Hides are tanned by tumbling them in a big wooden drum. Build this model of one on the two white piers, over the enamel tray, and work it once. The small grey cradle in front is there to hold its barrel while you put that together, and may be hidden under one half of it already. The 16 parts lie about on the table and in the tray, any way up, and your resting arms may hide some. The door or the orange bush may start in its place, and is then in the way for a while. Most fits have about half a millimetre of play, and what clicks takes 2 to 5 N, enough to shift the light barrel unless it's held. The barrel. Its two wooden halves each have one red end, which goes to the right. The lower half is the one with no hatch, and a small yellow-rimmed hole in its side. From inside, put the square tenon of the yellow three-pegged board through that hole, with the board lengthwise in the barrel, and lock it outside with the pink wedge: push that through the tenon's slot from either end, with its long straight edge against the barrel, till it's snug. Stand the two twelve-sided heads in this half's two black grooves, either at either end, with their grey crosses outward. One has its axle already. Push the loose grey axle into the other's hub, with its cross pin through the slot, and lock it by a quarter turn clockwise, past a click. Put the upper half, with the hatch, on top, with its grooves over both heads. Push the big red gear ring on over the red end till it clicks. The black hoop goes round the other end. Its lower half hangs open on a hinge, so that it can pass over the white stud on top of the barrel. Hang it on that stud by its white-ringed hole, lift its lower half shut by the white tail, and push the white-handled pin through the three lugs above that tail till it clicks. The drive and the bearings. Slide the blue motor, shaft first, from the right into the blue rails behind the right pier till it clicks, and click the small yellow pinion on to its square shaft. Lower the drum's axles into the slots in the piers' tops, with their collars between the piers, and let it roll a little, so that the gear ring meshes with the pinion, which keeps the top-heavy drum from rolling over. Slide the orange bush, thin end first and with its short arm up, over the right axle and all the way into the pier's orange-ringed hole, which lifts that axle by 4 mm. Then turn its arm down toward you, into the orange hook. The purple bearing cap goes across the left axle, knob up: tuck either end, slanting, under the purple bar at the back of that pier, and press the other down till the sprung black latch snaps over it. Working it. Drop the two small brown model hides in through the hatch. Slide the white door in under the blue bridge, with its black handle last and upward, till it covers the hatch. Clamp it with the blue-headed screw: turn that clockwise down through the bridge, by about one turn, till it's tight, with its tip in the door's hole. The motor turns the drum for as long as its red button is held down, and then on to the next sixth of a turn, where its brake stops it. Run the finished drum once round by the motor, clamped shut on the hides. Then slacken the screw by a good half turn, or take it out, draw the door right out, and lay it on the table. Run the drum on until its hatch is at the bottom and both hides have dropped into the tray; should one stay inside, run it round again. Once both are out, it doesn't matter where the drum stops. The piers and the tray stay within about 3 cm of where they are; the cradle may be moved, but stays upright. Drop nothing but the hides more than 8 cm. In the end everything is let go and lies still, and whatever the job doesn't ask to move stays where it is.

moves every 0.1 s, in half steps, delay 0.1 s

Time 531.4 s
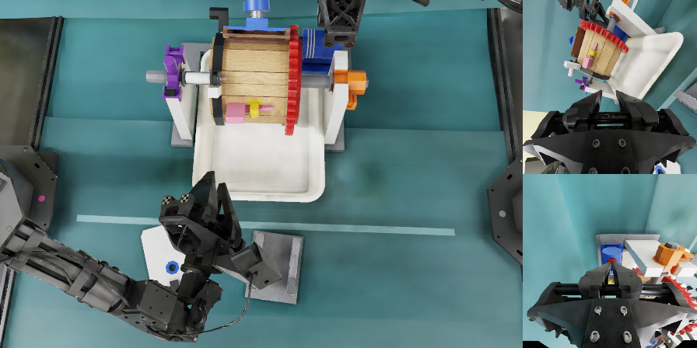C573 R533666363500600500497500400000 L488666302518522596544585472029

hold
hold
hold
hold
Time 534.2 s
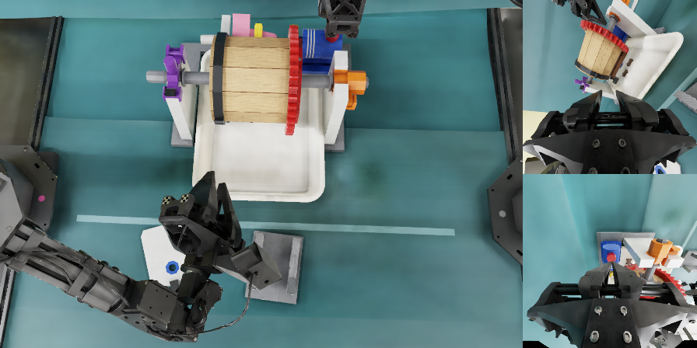C573 R533660363500600500497500400000 L488666302518522596544585472029

R499472497502496501540 L482486513481496510521
R498444495502494501540 L459474525463492518521
R496436470504472505539 L443464528445494520512
R490444449508450507519 L435466530442494518500
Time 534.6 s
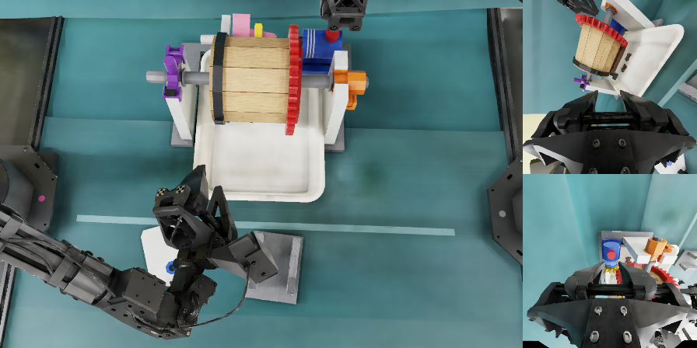C573 R533654363499600501500501400037 L485663302515536592538584461049

R488456431510436508507 L435470519441500515500
R491472422509434505500 L435476510440506513500
R495480422510434503500 L437476497440512506500
R499482427511436504500 L441476490440516501500
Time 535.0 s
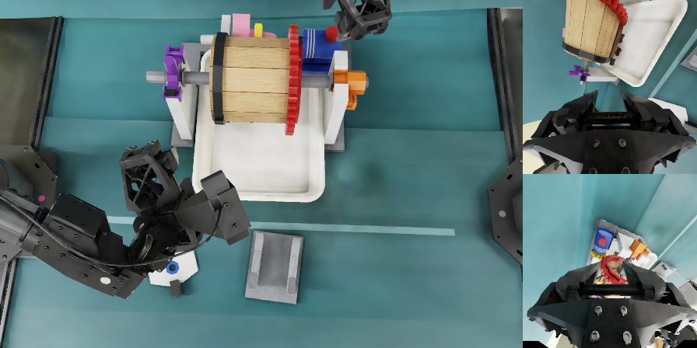C573 R531644352492600505537508407050 L474657304512567573530568433049

R502486426512436502500 L445474483443522496500
R503486429512436502500 L449472476446524491500
R507490429512436502500 L455470470450528484500
R509494430512436502500 L457468467452530480500
